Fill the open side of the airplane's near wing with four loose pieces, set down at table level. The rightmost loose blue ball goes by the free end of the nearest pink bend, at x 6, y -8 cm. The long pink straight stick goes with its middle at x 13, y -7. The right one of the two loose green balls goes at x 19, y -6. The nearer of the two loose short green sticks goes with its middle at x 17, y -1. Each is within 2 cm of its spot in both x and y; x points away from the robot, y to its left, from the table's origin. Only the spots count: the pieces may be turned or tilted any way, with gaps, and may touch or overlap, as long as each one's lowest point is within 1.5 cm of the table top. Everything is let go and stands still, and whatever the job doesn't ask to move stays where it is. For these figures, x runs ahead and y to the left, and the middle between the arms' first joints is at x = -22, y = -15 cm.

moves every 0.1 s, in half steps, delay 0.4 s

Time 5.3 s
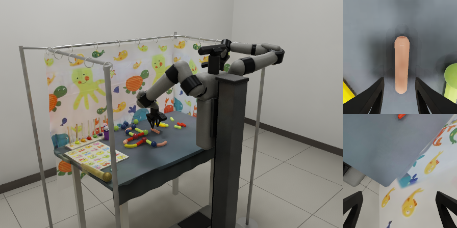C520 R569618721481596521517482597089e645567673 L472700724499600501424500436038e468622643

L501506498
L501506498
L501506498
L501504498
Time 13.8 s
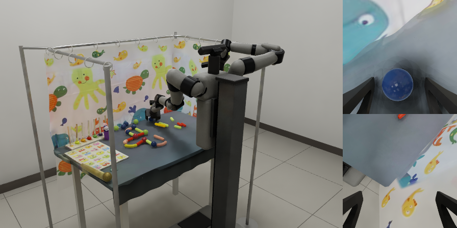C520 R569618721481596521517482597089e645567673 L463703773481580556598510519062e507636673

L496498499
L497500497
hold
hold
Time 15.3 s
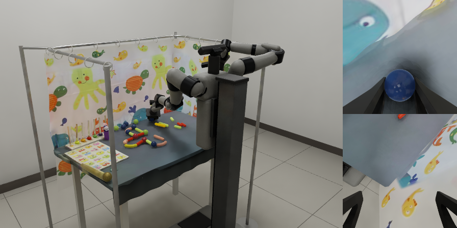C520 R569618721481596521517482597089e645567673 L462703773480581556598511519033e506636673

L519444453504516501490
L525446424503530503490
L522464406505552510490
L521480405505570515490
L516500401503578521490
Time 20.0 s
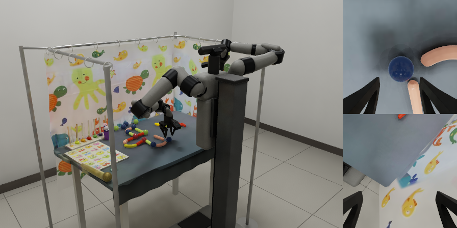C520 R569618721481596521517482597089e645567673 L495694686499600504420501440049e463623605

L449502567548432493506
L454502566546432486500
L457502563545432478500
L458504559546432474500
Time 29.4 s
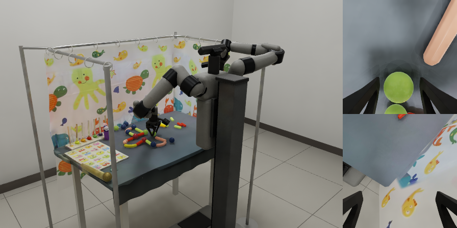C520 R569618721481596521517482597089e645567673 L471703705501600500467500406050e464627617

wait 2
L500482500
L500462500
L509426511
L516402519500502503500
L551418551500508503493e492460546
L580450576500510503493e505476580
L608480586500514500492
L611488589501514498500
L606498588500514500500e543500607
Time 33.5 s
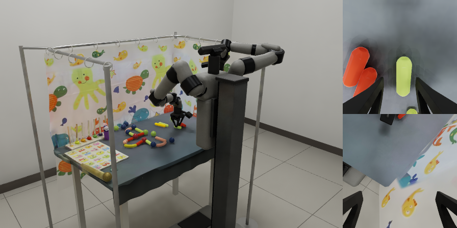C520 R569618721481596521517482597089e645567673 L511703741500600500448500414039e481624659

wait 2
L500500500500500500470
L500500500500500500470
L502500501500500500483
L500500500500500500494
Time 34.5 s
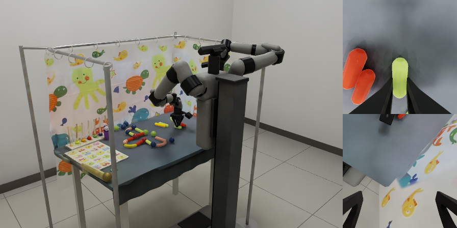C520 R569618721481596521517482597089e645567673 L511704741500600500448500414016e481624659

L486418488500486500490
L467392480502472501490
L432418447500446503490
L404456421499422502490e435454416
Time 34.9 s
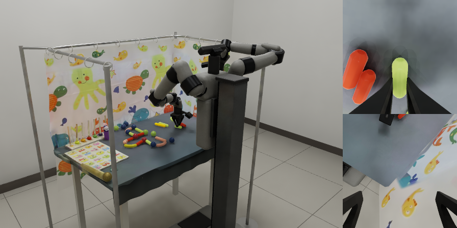C520 R569618721481596521517482597089e645567673 L512702740500600500448500415016e480624657

L387488401496412502490e442460408
L387498401497412503490
L399496406500414500490
L401498403500414500490
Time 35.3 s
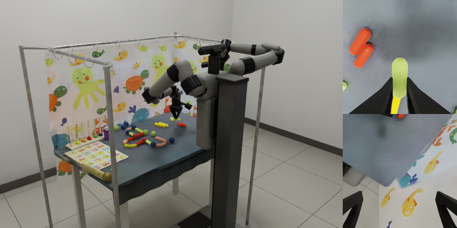C520 R569618721481596521517482597089e645567673 L506686733501600501472502404016e472618649

L401504400498414499490
L399500406500414500490
L412514412500426497490
L422530415500438497490
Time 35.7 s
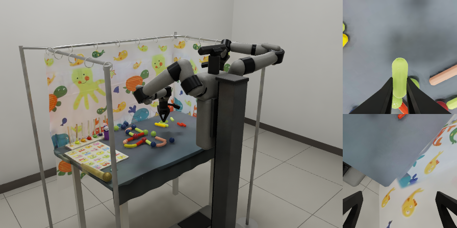C520 R569618721481596521517482597089e645567673 L485685714499600500533501406016e463613632

L457544445497466497490
L488548474497488497490
L504526501
L503510503
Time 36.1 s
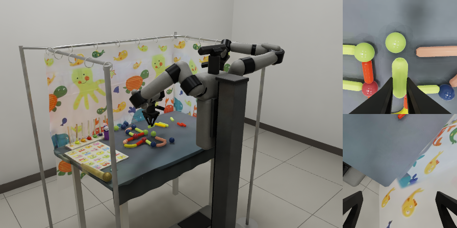C520 R569618721481596521517482597089e645567673 L465686696499600501578502438016e460616618

L496498505
L495496506
L495494506
L496496505
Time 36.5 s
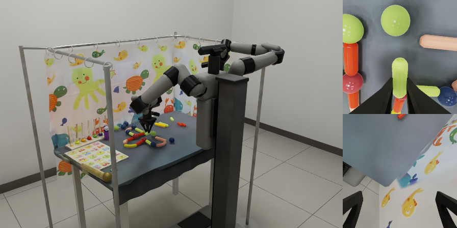C520 R569618721481596521517482597089e645567673 L463694690501600499584499446016e461620613

hold
hold
hold
hold
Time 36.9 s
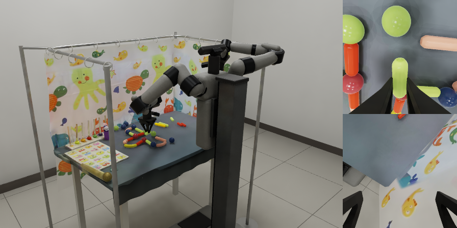C520 R569618721481596521517482597089e645567673 L463693691500600499584499446016e461621613

L500518500
L500536500
L501548498
L507554495
L504540498
L504528498
L500514500500500500520
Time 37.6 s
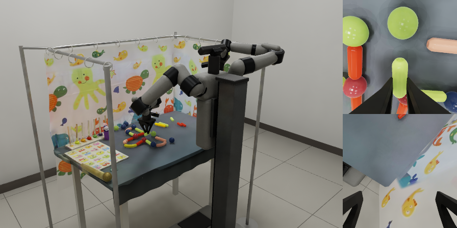C520 R569618721481596521517482597089e645567673 L462697692500600500584500446016e462623614

L498508499500500500520
L501506496500500500516
hold
hold
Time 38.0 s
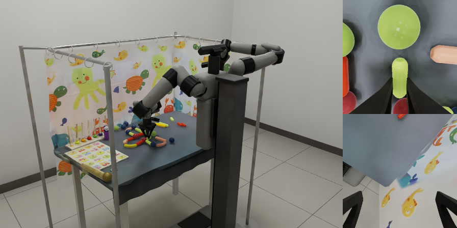C520 R569618721481596521517482597089e645567673 L462703692500600500584500446018e464627614

hold
hold
hold
hold
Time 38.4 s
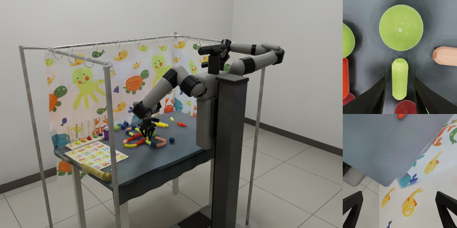C520 R569618721481596521517482597089e645567673 L462704691500600500584500446035e464627614

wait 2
L501482498
L500464500
L501432498497498500533
L497406500499498502533
L499396504500500500540
L497404497500500500526
L500432494498500499514
L502454494
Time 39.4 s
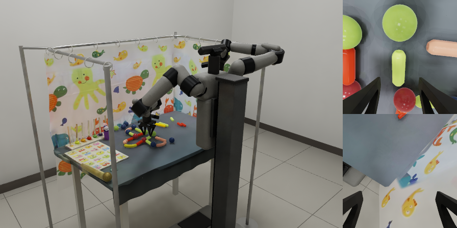C520 R569618721481596521517482597089e645567673 L462696691500600500585500447055e462623613

L502480494
L504492495
L507500495
L507500495
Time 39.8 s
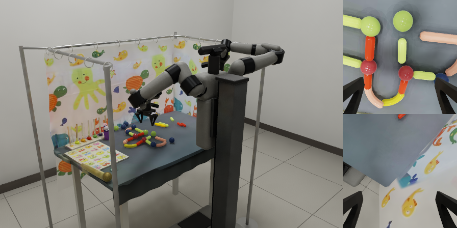C520 R569618721481596521517482597089e645567673 L461679692499600502584502446088e459612613

L507502495
L507500495
L503500497
hold
hold
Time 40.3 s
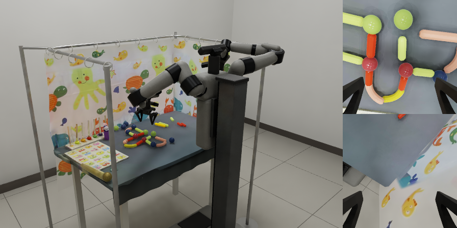C520 R569618721481596521517482597089e645567673 L461677692499600501584501446088e459611613

hold
L515504497500518500490
L532508496500538500490
L538512496502562501478
L529510496503574503484
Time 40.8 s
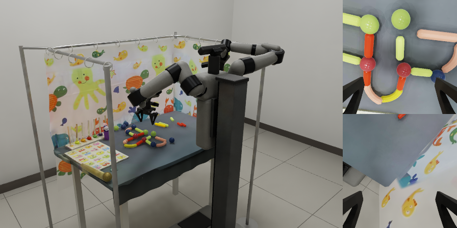C520 R569618721481596521517482597089e645567673 L462677692500600501585500447088e459610613

L524512494502578504475
L522516495502578504484
L522520495500578503486
L520522496500578503495
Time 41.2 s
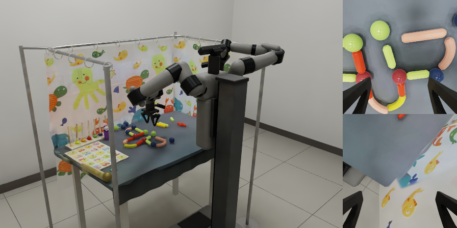C520 R569618721481596521517482597089e645567673 L469680691502600500563499422066e459608609

L517526496502578504500
L517528499503578503500
L517530499502578501500
L520530501502578501500
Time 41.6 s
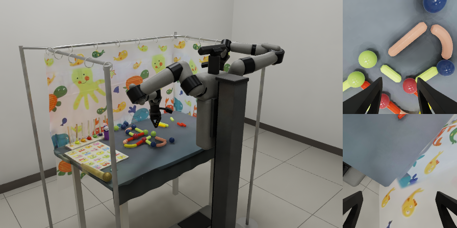C520 R569618721481596521517482597089e645567673 L476683690502600500510500401041e459604605

L527530502502556501500
L527530502502530501500
L516520503501512498500
L506508502
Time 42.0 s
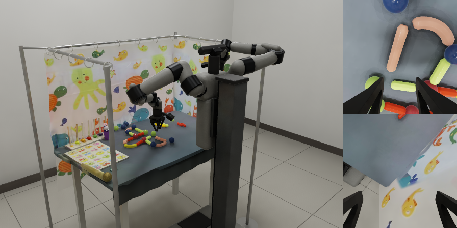C520 R569618721481596521517482597089e645567673 L480689688500600499455500411039e459604606

L500506500
L502504501
L502504501
L502504501
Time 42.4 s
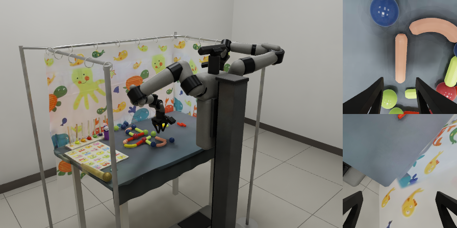C520 R569618721481596521517482597089e645567673 L483692689499600500438499421039e459606609

hold
hold
hold
hold
hold
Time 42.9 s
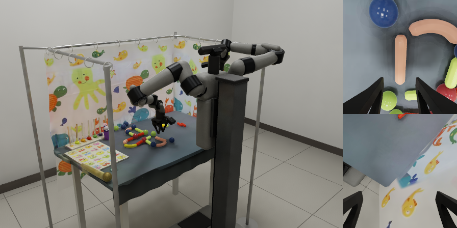C520 R569618721481596521517482597089e645567673 L483692689500600500438500421039e459607609

L501518498
L502536494
L504548493
L506552492
L505540497
L506528500
L504512501
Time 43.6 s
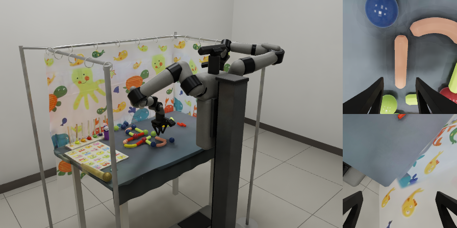C520 R569618721481596521517482597089e645567673 L483697689499600501438500422039e460609610

L503506500
hold
hold
L501502498500500500470
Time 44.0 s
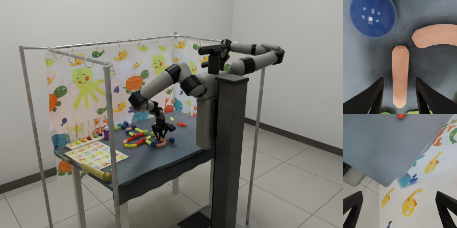C520 R569618721481596521517482597089e645567673 L483704688499600501438500422039e460613611

L501502498500500500470
L501502498500500500482
L501500498500500500493
L501500498500500500493
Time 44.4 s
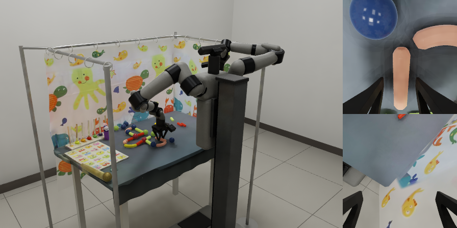C520 R569618721481596521517482597089e645567673 L483704689500600501438500422033e460613611

L501500498500500500493
L497490503500498500490
L494478508500496500490
L484484518500492500490
L478492526502490501490
L476504525500490503490
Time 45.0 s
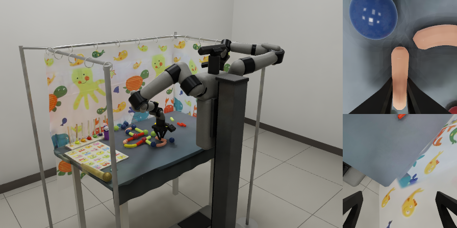C520 R569618721481596521517482597089e645567673 L483704689500600501438500422016e460614611

L483512517500492503490
L492508509500496500520
L500500500500500500520
L500500500500500500516
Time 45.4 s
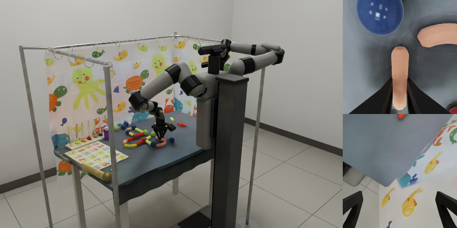C520 R569618721481596521517482597089e645567673 L483704690501600500441500419016e460614612

L503494503
L496496505
L496496505
L497496503502500501474
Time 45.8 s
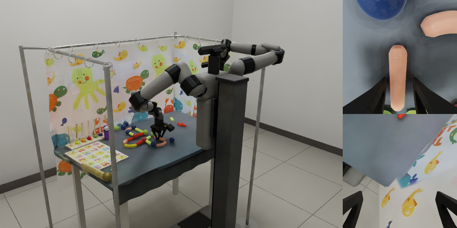C520 R569618721481596521517482597089e645567673 L481705691500600500442500418034e461614613

L497496503502500501474
L497496503500500500486
L497496503500500500493
L497496503500500500493
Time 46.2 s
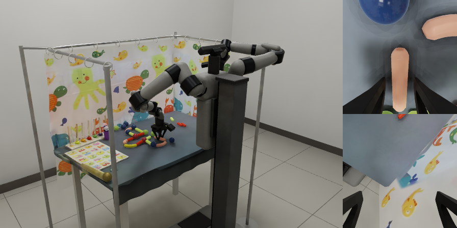C520 R569618721481596521517482597089e645567673 L482705691500600500442500419029e461614613

L499498502500500500493
L497492503500498500490
L496484505
L491486508502496501490
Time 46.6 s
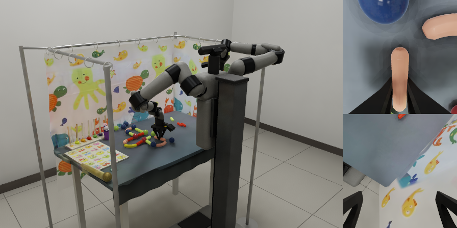C520 R569618721481596521517482597089e645567673 L482705691500600500442500419016e461614613

L484486513
L485490511
L491492508
L495496503
L496498502
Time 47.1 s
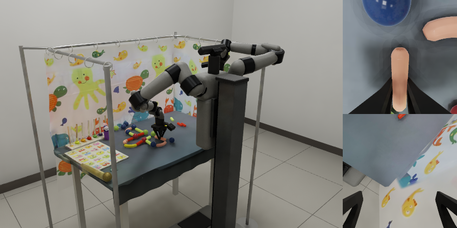C520 R569618721481596521517482597089e645567673 L482704691501600500443500418016e460614613

L493498502
L494498500
L494498500
L497498503
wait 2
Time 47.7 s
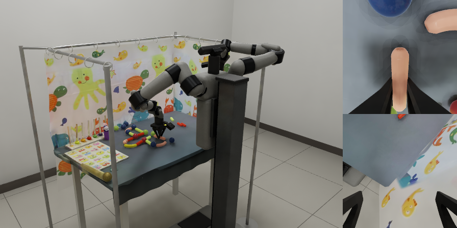C520 R569618721481596521517482597089e645567673 L481703692500600501443501418016e460614613

hold
hold
L500504500
L500508500
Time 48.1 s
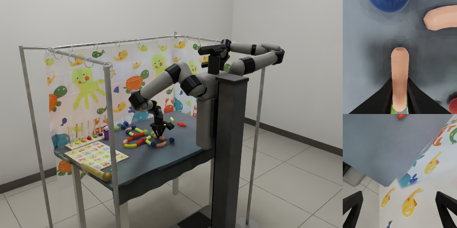C520 R569618721481596521517482597089e645567673 L480703692500600501444500417016e460614613

L500510500
L503510500
L503508500
L503508500
L503506500502500501520
L503506500500500500520
L504504498500500500516
